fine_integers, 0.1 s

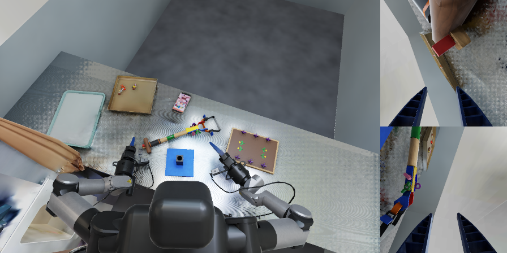R 427 -169 147, 75 66 -1, -17 21 96, 36. L 468 282 64, 95 -1 -31, -28 42 -87, 43. Camera 30 -36 1193, 43 -1 -90, 1 -100 2
42672,-16864,14663,5233,17397,15244,3551,46826,28244,6407,-10530,16508,-7745,4258

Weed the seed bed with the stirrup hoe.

done
